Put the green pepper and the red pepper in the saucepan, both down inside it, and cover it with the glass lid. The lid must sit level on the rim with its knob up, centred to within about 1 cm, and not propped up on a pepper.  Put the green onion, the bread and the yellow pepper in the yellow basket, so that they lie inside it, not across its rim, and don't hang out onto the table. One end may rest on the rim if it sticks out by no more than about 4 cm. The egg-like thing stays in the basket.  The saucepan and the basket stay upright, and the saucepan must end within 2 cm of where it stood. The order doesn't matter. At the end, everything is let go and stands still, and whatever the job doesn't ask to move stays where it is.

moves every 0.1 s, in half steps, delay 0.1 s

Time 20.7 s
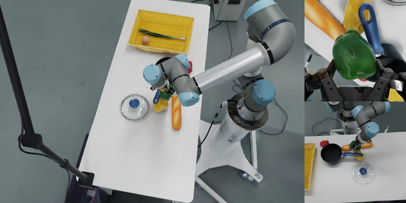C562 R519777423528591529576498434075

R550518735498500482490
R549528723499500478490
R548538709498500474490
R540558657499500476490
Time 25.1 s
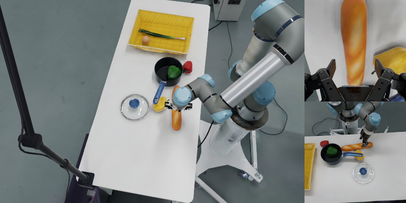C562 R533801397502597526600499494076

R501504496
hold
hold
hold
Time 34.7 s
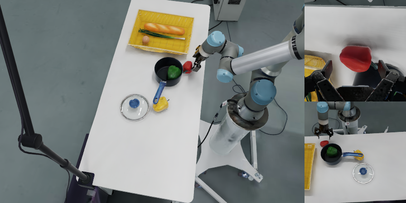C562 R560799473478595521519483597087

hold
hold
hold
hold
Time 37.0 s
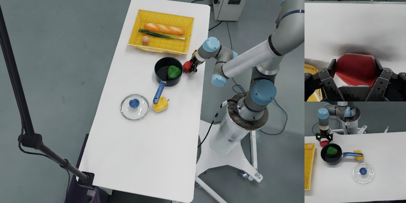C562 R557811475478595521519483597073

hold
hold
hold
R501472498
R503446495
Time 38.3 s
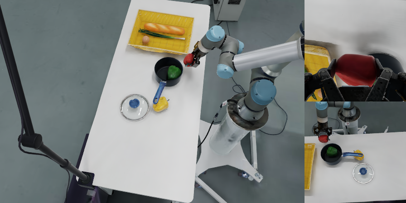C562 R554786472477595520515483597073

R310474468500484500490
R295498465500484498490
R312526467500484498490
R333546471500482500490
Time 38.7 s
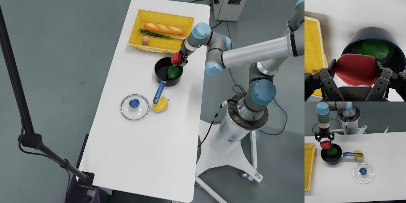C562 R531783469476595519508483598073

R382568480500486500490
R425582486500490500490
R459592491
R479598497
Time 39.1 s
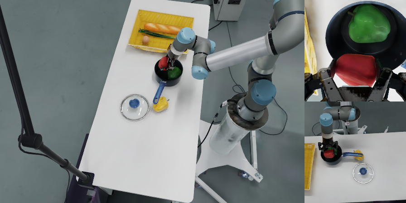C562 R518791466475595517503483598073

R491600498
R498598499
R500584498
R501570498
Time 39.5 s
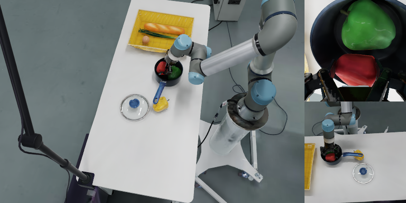C562 R517803466474595517503483599073

R501550498
R502534500
R500520500500500500514
R500514500500500500509
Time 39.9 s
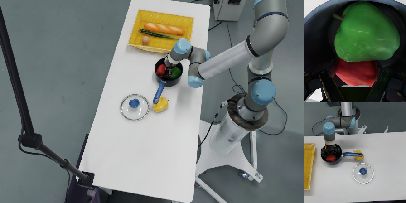C562 R517808466474595517503483599073

R500508500500500500509
R500506500500500498509
R500504500500500498509
hold
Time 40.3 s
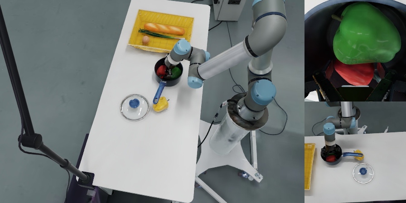C562 R517809466475595517503483599082

hold
hold
hold
hold
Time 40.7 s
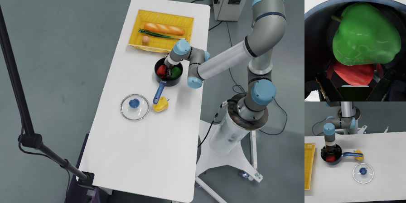C562 R517809466475595517503483599082

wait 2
R507472494
R516444490
R528396481
R539356473
R504370436492518494500
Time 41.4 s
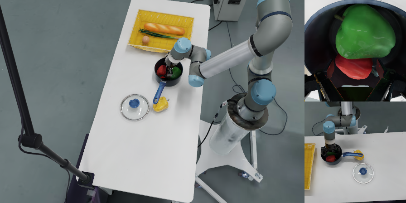C562 R519801465475595517503483599082

R463392402485534487500
R417434371482540484500
R385466350482540484500
R366492338484534485500
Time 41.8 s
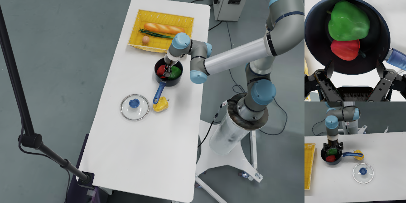C562 R513789453482597514515489598082

R355510332487530487500
R350520331487528489500
R346528330487526489500
R349536334487528487500
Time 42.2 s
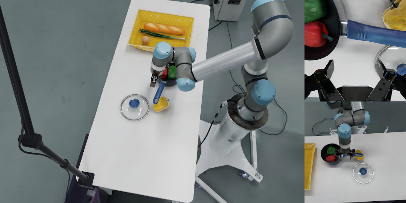C562 R495790433489599510526493596082

R351542335484532485500
R373550359482536484500
R394556381481540482500
R430546418485532487500
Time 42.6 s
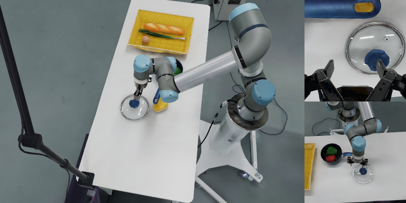C562 R478795415496600504539498592082

R457534448490522490500
R477520472495512495500
R489512486497506497500
R494506493
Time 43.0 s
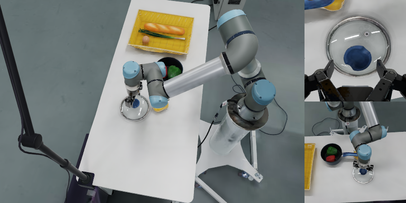C562 R473799409500600500547500588082

R497504497
hold
hold
hold
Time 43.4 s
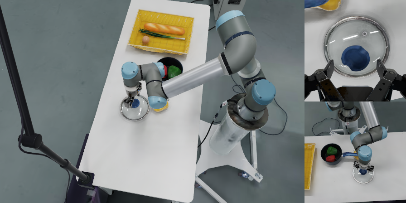C562 R473799408500600500548500588082

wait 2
R502516501
R502532501
R502540501
R502546501
R500544500
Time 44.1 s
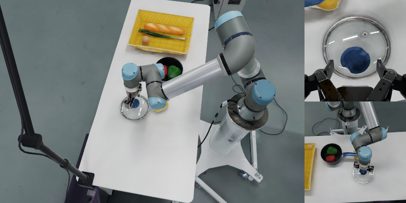C562 R473802408500600500548500588082

R500540500
R500530500
R500522502
R502512501500500500460
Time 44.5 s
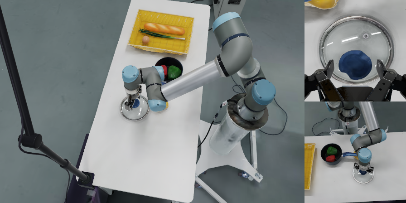C562 R473807408500600500548500588082

R502506501500500500460
R502502501500500500460
hold
R500500500500500500460
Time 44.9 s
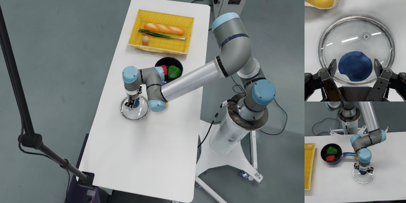C562 R473807408500600500548500588061

R500500500500500500460
R500500500500500500460
R500500500500500500460
R500470500
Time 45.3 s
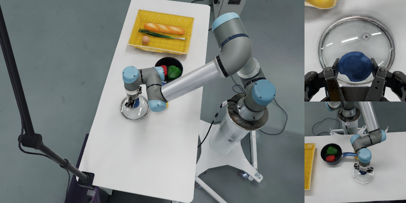C562 R473807408500600500548500588061

R500440500
R500386500
R496338499
R504306507
R514286515
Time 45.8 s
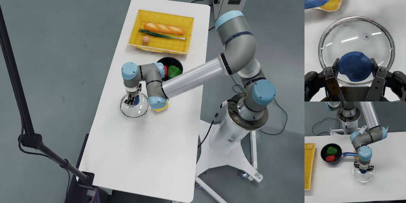C562 R473794408501600500548500588061

R549310554
R582338590
R615392623
R637436647
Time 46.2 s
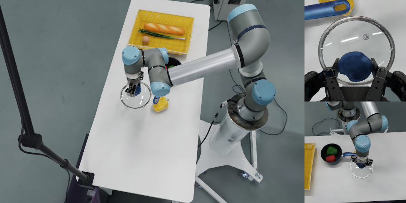C562 R478775414501600500548500588061

R649480658
R655508665
R655526665
R658538667
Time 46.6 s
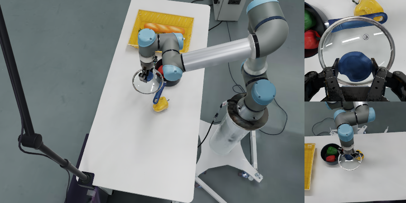C562 R497771435501600500548500588061

R654548661
R649556658
R624564629
R598570603
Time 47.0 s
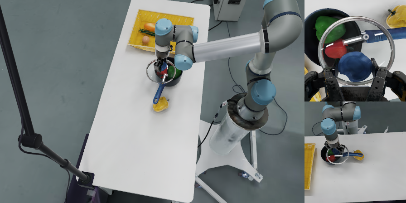C562 R515777454501600500548500588061

R565564567
R538558540
R519540520
R509528510
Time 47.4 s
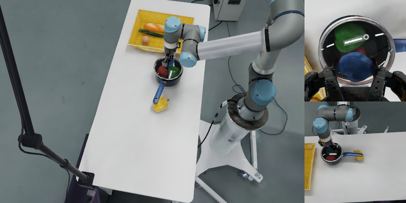C562 R523785462500600500548500588061

R503516505500500500516
R502510501500500500516
R500504502500500500516
R500502500500500500516
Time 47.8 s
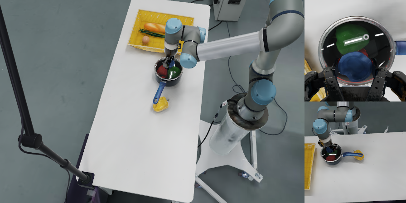C562 R523787463500600500548500588061

R500500500500500500516
hold
hold
hold
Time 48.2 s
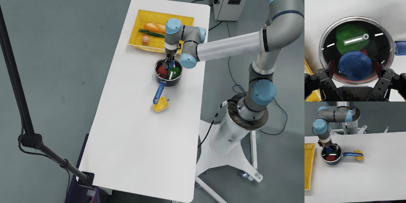C562 R523787463500600500548500588077

R500478500503496505505
R500454500504492509505
R502440475515472527505
R504430448522452544505
R510454401529440555500
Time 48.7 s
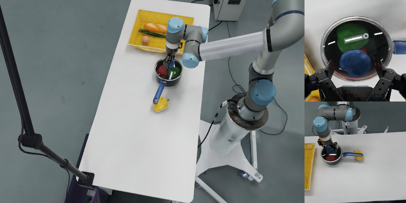C562 R524782461494600503542500591082

R518480363532434560500
R521512335530436559500
R526536320527442553500
R523556314526444551500
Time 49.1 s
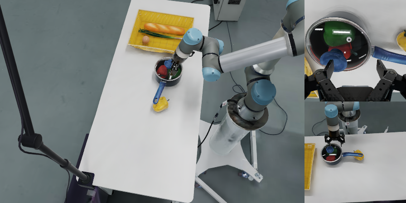C562 R525781445468594510516495599082

R520570313526444551500
R505582324527440555500
R492588340528438559500
R489570381523448548500
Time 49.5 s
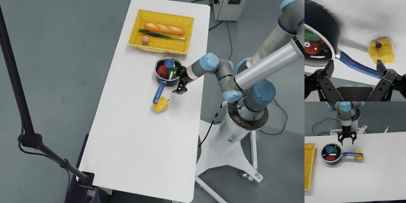C562 R526790422446584510494484599082

R481560416522452544500
R470552443522456542500
R476538467515466531500
R481524482511478522500
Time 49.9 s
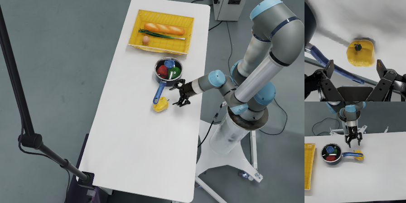C562 R523798412430571505479473594082

R491512490507486513500
R495506495503494505500
R497502497
hold
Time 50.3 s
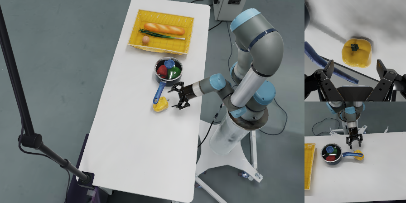C562 R522800411426568503475469592082

hold
hold
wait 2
R486512501
R474524502498498500500
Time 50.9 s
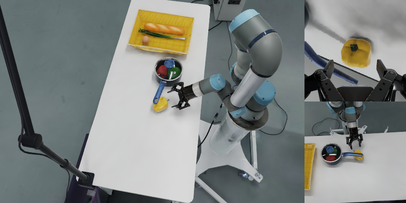C562 R522800411426568503475469592082

R466532502
R462536503
R462536503
R464536502
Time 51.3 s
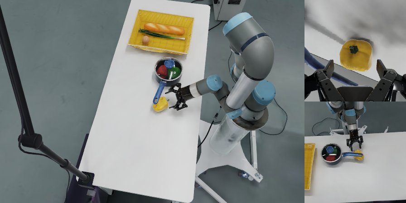C562 R518803411426567502475470592082

R466532504
R470530503
R476524503
R484518502
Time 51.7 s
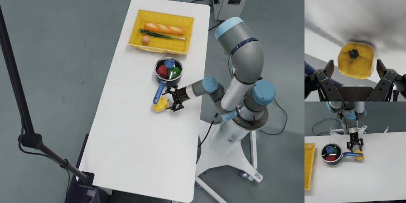C562 R513807411426567502474470592082

R492510502500500500460
R498504500500500500460
R500502502500500500460
hold
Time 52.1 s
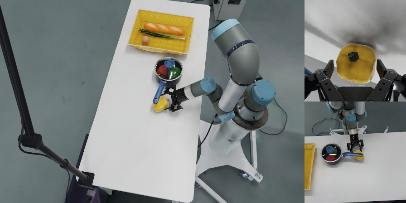C562 R512808411426567502474470592077

R500500502500500500460
R502502501502500500460
R502502501502500500460
R502502501502500500460
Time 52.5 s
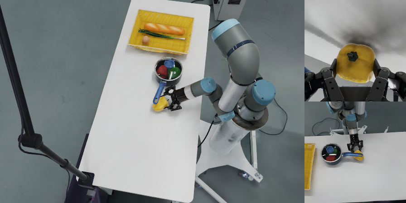C562 R512808411426567502475469592067

hold
hold
R516494482
R532486462
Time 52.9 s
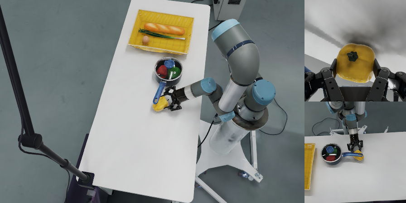C562 R513808412426567502475469592067

R550476439
R563466424
R551418437
R537374457
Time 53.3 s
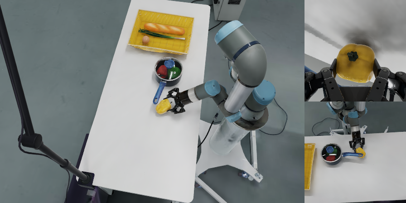C562 R519805404427568502474469591067

R523332495
R515306527
R510312580
R510326623
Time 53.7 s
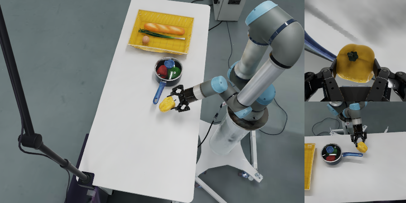C562 R521789403426568503474469591067

R512360668
R512388696
R513420715
R513444727
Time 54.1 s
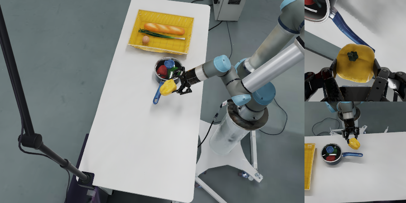C562 R522772421427568502474469591067

R513466733
R512482737
R512494739
R512500739
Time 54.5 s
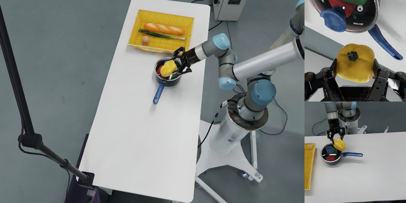C562 R523767452427568502474469592067

R513510741
R513518741
R514532739
R513544735
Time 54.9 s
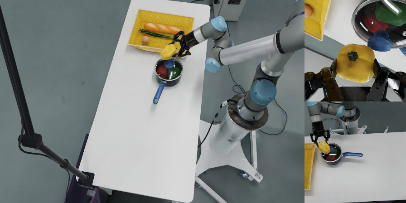C562 R524768477427568502474469592067

R513568727499498502490
R513588719
R511620688
R511648662
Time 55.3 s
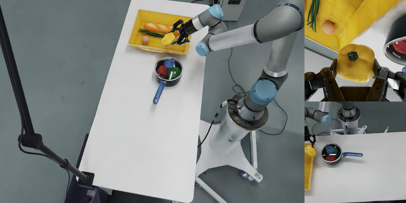C562 R526778507426568501474470591067

R508650613
R505646575
R504616544
R503590524
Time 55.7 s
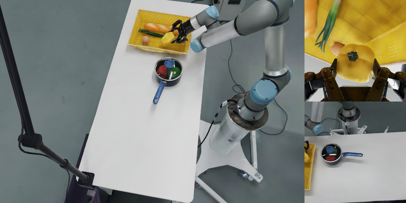C562 R527796520426568501473470592067

R503558512
R501534506
R499516504500500500518
R499506504500500500518
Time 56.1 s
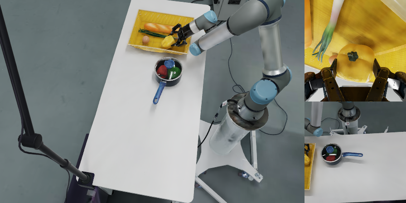C562 R527803521426568501473470592067

R499502502500500500518
R499500502500500502518
R499498502500500502518
R499498502500500502505
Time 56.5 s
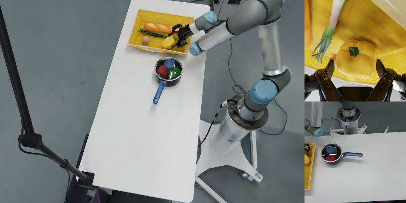C562 R527803521426567501473470591084

hold
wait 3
R520482497
R540464497
R561424496
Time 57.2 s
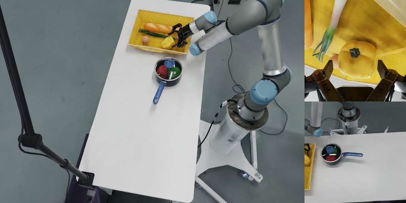C562 R528802522426567501474470592085

R573388497
R561368496
R544360496
R526392496
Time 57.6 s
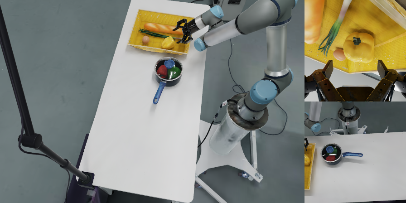C562 R535789522426567501474470592085

R514426497
R506456499
R504476499
R502488500
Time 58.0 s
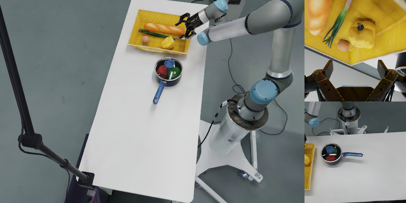C562 R537781521426567501474470592085

R502494500
hold
hold
hold
